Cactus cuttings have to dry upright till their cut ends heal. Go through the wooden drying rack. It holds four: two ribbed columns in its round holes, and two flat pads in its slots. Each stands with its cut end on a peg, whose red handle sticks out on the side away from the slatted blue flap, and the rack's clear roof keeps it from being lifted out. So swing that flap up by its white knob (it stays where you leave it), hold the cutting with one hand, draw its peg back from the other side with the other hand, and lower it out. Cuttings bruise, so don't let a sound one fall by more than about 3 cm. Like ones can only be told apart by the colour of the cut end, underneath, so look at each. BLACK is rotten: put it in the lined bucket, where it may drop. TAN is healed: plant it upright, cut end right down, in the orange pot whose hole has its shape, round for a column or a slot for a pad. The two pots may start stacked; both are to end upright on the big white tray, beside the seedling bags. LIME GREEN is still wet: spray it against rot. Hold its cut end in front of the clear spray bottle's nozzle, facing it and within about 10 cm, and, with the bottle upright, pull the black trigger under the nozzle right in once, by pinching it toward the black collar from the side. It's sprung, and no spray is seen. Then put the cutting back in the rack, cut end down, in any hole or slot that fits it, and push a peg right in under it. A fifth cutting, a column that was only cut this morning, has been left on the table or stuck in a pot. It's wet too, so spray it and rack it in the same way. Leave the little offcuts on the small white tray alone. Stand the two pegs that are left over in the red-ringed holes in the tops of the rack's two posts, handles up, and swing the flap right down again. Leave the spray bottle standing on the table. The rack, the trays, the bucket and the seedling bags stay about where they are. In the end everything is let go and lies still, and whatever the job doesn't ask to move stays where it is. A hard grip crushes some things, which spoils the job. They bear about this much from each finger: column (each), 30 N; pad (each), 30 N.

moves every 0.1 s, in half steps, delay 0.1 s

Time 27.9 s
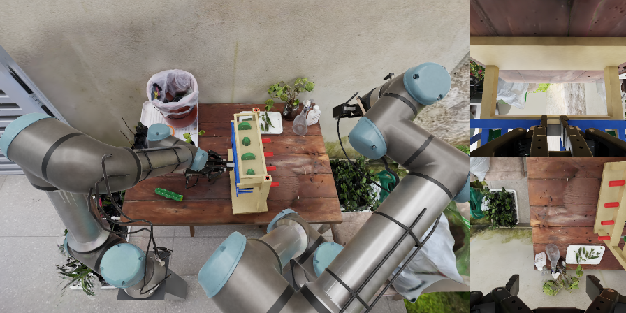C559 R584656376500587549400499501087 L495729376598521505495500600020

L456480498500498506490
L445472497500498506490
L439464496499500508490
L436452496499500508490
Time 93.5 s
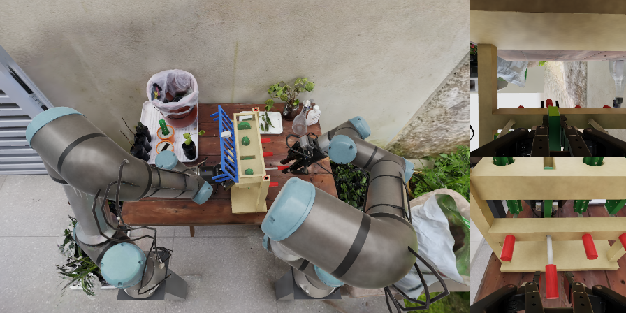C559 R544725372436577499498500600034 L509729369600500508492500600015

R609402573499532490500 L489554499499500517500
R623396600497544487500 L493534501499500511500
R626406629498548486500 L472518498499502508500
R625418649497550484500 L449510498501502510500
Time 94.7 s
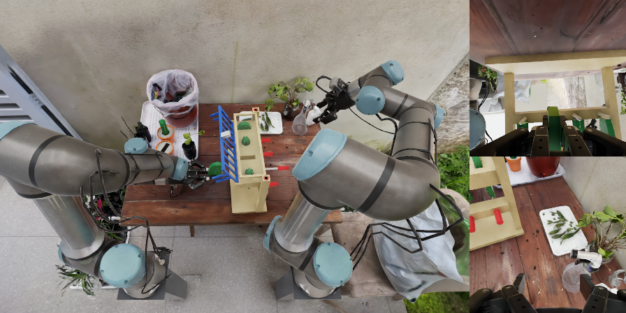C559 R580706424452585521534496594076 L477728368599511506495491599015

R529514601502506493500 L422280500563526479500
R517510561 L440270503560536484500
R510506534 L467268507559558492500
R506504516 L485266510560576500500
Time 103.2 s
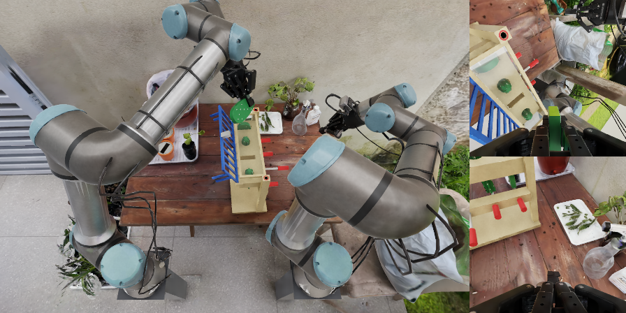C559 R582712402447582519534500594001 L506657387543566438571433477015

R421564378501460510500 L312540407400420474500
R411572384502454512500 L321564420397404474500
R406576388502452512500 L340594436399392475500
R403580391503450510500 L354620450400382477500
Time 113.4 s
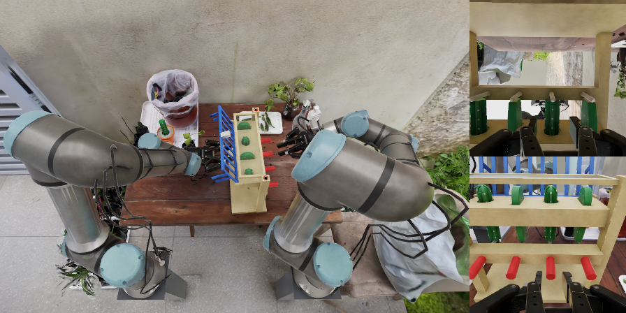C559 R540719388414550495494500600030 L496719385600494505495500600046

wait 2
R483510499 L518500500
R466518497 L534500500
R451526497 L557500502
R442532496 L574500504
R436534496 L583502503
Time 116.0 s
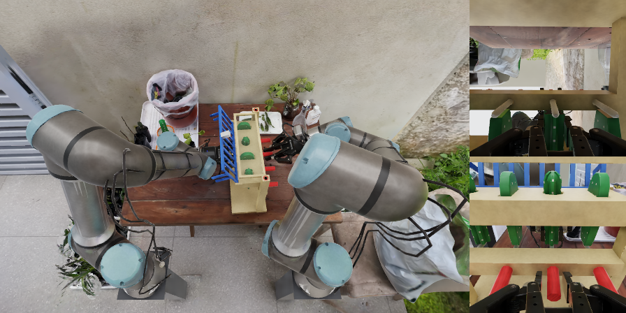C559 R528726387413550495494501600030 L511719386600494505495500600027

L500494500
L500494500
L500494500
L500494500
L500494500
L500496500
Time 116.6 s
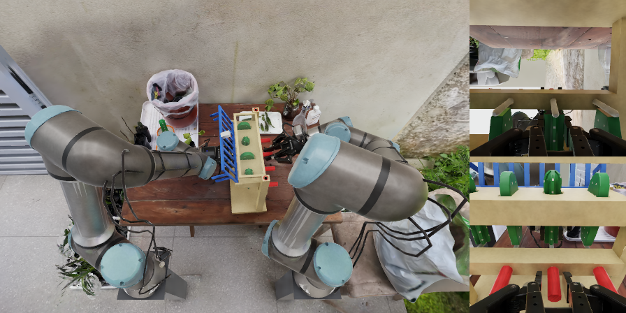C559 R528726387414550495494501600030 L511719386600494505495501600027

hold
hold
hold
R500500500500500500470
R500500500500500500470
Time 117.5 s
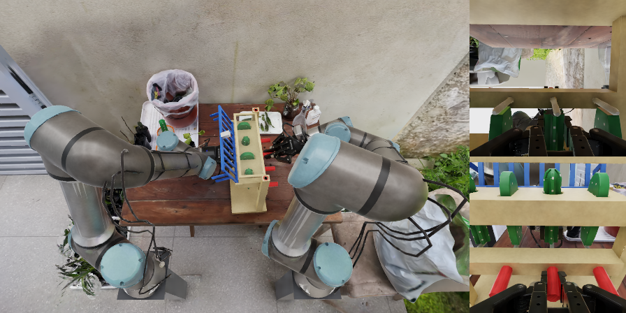C559 R528726387414550495494501600017 L511718386600493505495500600027

R500500500500500500483
R500500500500500500483
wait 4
R511500501
R524500501
R535500502
R544500502
R547502503
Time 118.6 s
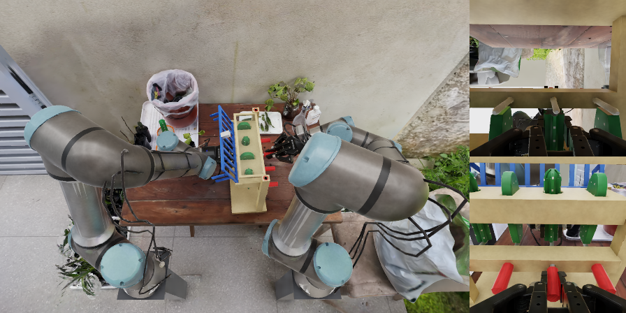C559 R530726387414550495494500600016 L511718386600493505495500600027

R544502502
R544502502
R545500501
R545500501
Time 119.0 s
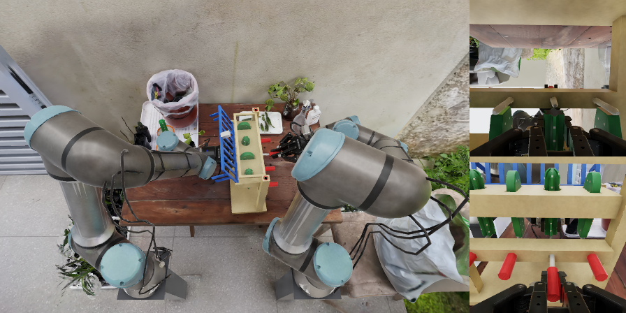C559 R536726387414550495494500600016 L511718386600493505495500600027

R545500501
R543502501
R540502501
R534502503
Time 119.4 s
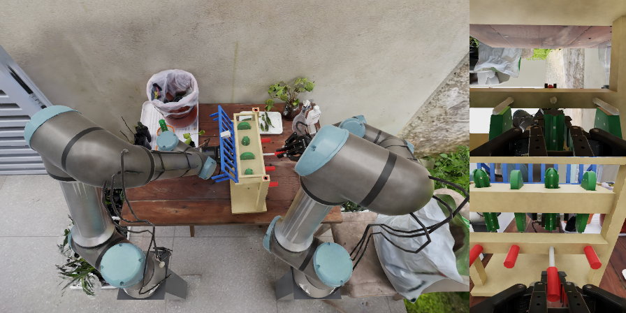C559 R541726387414550495494500600017 L511718386600493505495500600027

R531502503
R528502502
R527500501
R524500501
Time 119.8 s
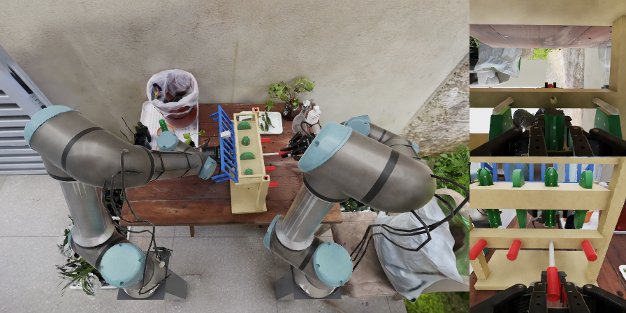C559 R545726388414550495494500600017 L511718386600493505495500600027

R521500500
R518502500
R518502500
R516502500
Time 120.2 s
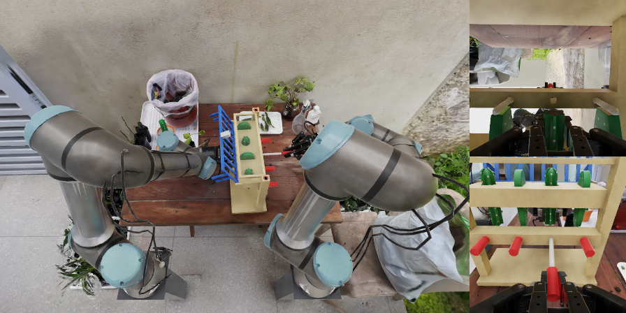C559 R548726388414550495494500600017 L511718386600493505495500600027

R516502500
R513502500
R513502500
R511502501
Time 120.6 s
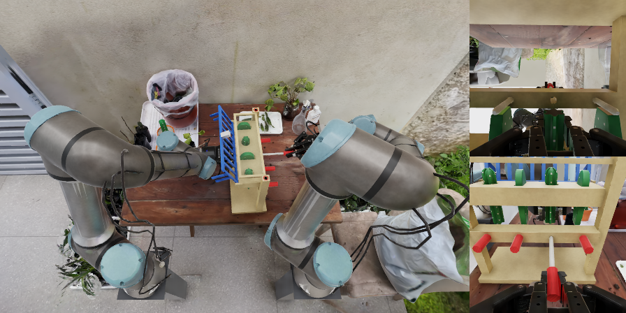C559 R550726388414550495494500600017 L511718386600493505495500600027

R510500499
R508500501
R508500501
R508502501
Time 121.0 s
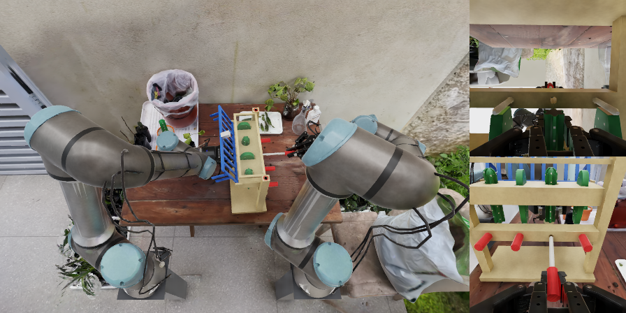C559 R551726388414550495494500600017 L511718386600493505495500600027

R508502501
R508502501
R508502501
R507502499
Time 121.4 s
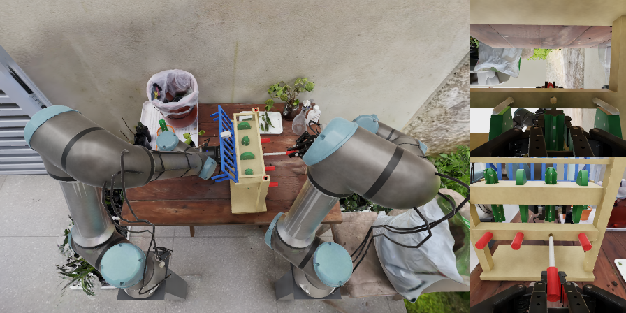C559 R552726388414550495494500600017 L511718386600493505495500600027

R507502499
R507502499
R506502500
R504502499
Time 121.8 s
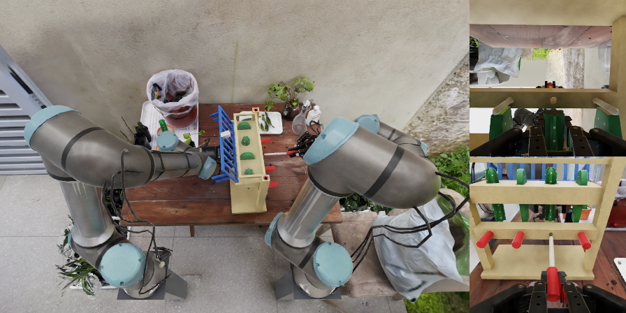C559 R553726388414550495494500600017 L511718386600493505495500600027

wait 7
R519480497500500497490 L498514501
R537460495502500493490 L498528501
R535418470502500475490 L491554502499500508500
R526380447504500458490 L486580502499500517500
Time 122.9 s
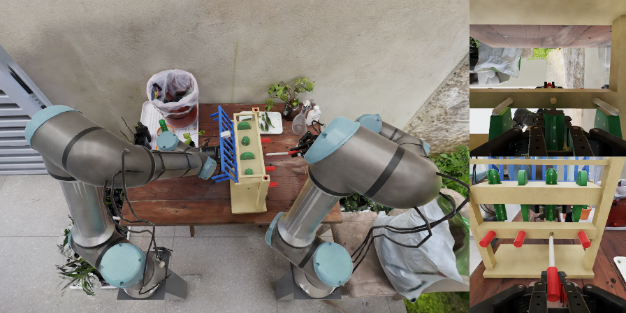C559 R555724387414551495494501600017 L511719386600493505495500600027

R511350423504500442490 L480596501499500524500
R499332409504502434490 L477604501498500528500
R492324400505502428490 L479594500498500525500
R488320395505502425490 L482580500498500523500
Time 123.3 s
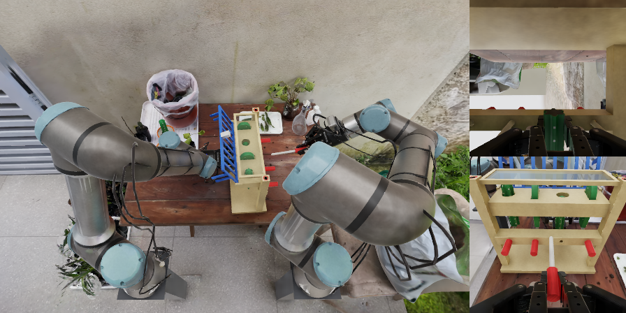C559 R557708380426568495494501600017 L509729386600501505495500600027

R481318393505502422490 L487556500499500514500
R477318391506500420490 L492536499499500508500
R457328390506500411490 L472522500499498508500
R436336389507500403490 L449512498499498508500
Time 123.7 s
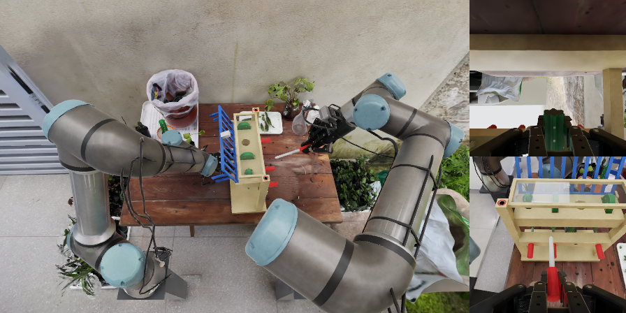C559 R555686367452588496494501600017 L508736385600508505495500600027

R404360392508500391490 L410508495497498513500
R378380398509500383490 L376504492499500517500
R357400404511500379490 L350498467499500514500
R342414411514500376490 L335490443499500511500
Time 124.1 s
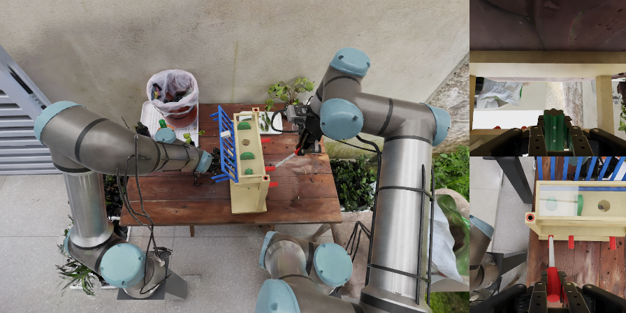C559 R545670354494600495494504600016 L498738385599513505495500600027

R357432429514498392490 L339456429499498514500
R372446443514498408490 L346424423497494518500
R405462462513496434490 L379378440496492527500
R438476476509496458490 L406342459496490532500
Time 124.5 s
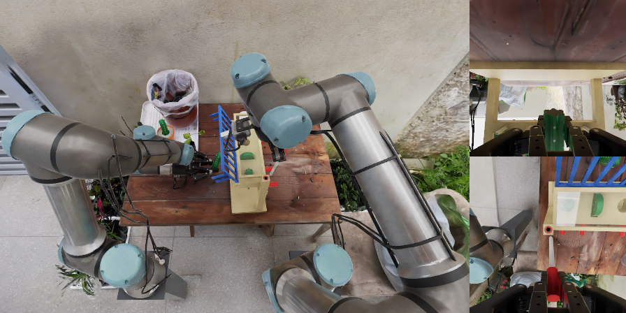C559 R527661344542591498496504600016 L477732377598521506494500600027

R466486487508498478490 L430316478495488538500
R484492493504498489490 L441302492495486544500
R492496496 L440306522492480546500
R496498498 L435312547490476550500
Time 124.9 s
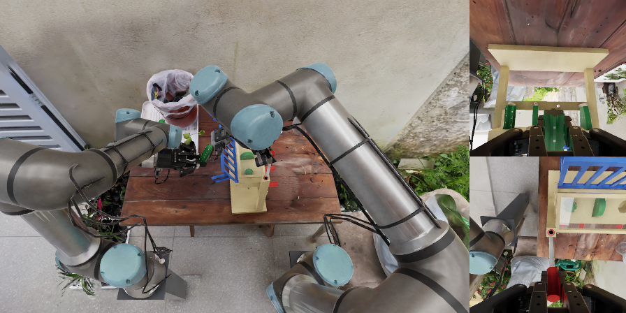C559 R523659343550587501495502600016 L470713375594534510489500599027

L427346590486468551500
L419380625483462551500
L414420656480456548500
L413452677479454544500
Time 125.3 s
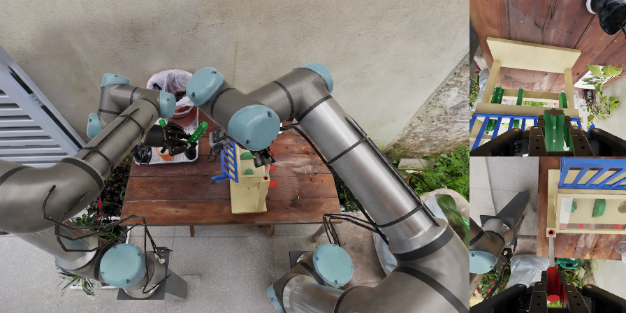C559 R522659342551586502495501600016 L462693385583553519477502597027

L411474689478452542500
L412488697478450539500
L411494699478450539500
L411498702478450539500
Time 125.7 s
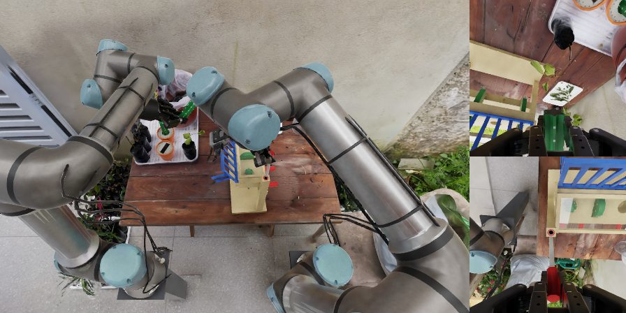C559 R523659343550586502494501600016 L452688407567568528458504590027

L411502702478450539500
L411504702478450539500
L412526697480456535500
L414546690483460533500
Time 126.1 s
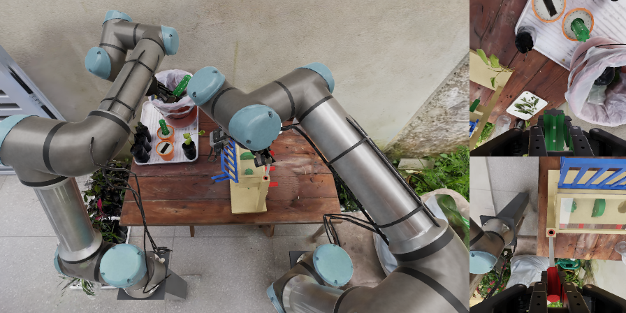C559 R523659343550586502495501600016 L442688432549580534439504579027

L421588671486470524500
L427622653490478519500
L441624617493486511500
L452616590495492507500
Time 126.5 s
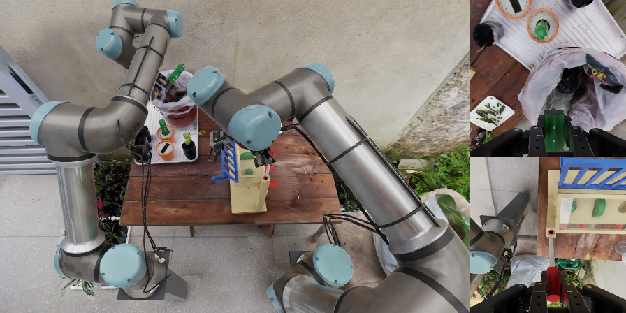C559 R523659343550586501495501600016 L432696453535587535429501570027

L469584557498494504500
L480556535
L489534517
L492520509
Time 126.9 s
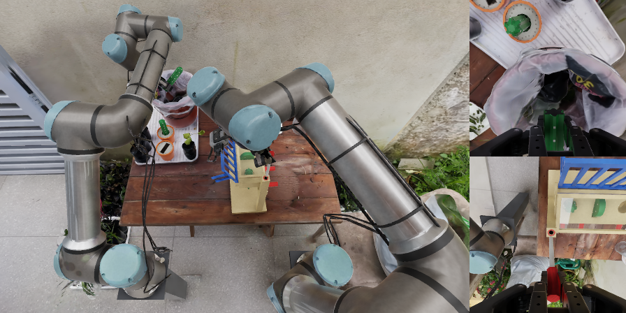C559 R523659343550586502495501600016 L428706461532588535427500568027

L495512504
L496510501
L497506500
hold
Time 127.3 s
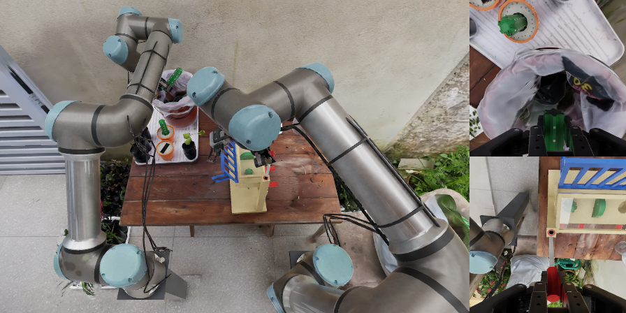C559 R523659342550586501495501600016 L428708462532588535426500568027

hold
hold
hold
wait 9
R501510502 L501498502500500500535
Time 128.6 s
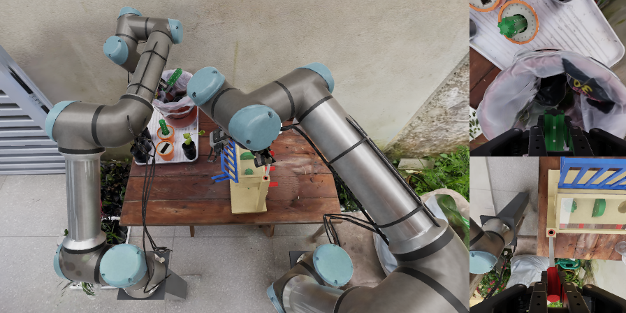C559 R523659343550586502495501600016 L427709462532588535426500568027

R504518502 L501498502500500500535
R504518502 L501498502500500500535
R503516500 L500502500500500500535
R503522500 L500504500500500500528
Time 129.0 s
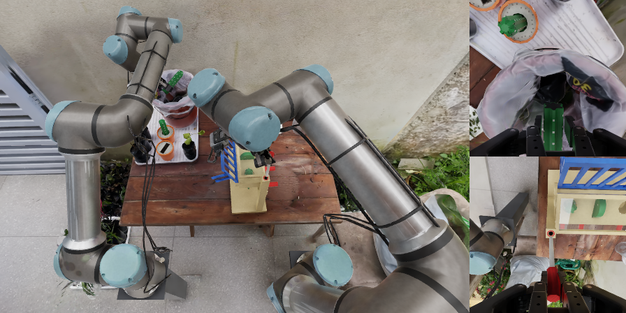C559 R523661343550586501495501600016 L427708462532588535426500568042

R502532499 L500504500500500500512
R502552499 L500504500
R502572499
R502562499
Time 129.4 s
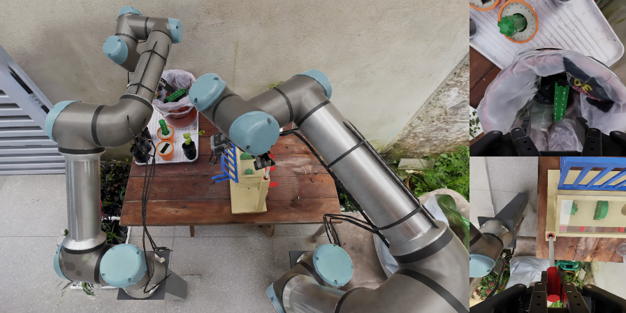C559 R523664343550586501495501600016 L427708462532588535426500568062

R502546499
R502526499500500500526
R502514499500500500526
R502506499500500500526
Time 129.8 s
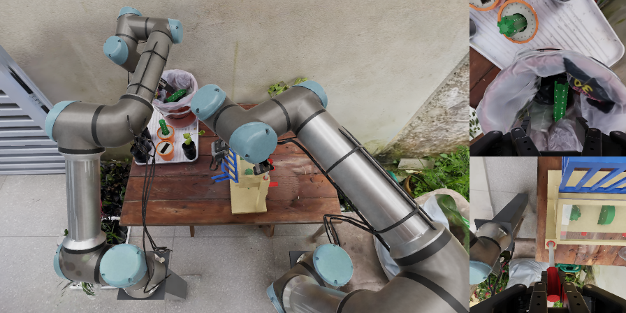C559 R523671343550586501495501600016 L427709462532588535426500568062

R502500499500500500526
R500496500500500500524
R500494500500500500509
R500494500
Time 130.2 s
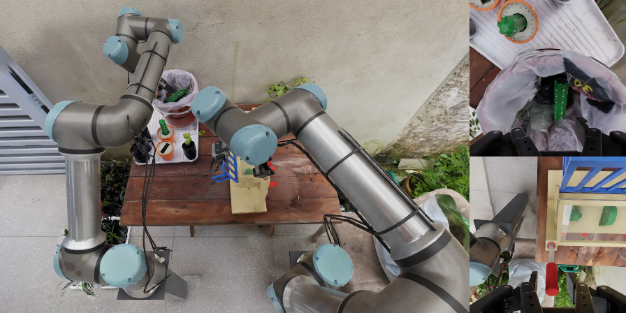C559 R523672343550586501495501600042 L427709462532588535426500568062

R500494500
R498496501
hold
hold
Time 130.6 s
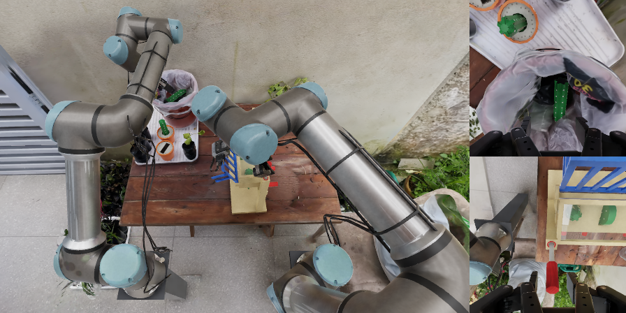C559 R523671343550586502495501600042 L427709462532588535426500568062

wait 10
R492478499 L507476486
R483458499 L514452473
R490428506499500511500 L528414443499504498500
R499406511499500524500 L537386417500506497500
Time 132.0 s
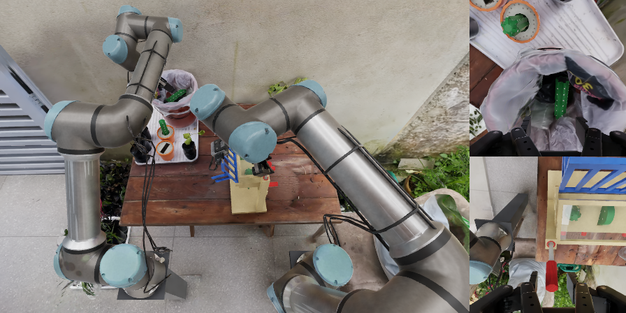C559 R522669343550586501495501600042 L428706461532588535426500568062

R550426526499500548500 L551386384502514490500
R597454538498502572500 L562396356507520484500
R637484552498502591500 L571428333512530477500
R662508560498500603500 L577456318515538472500
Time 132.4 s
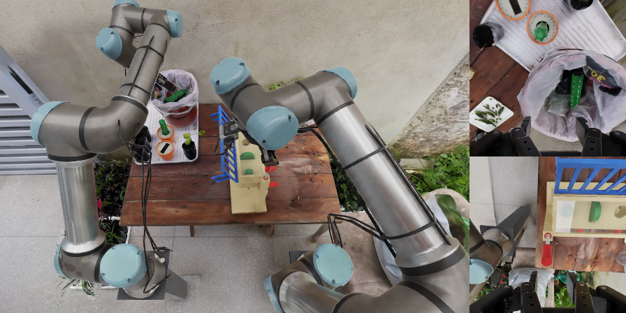C559 R529661346530595498495503600042 L435691446538586534431502572062

R655538579502500611500 L581478307517542467500
R643562596504500614500 L581494301519546466500
R602590615505502608488 L582500298519548463500
R567612629505504600488 L580504297520548462500
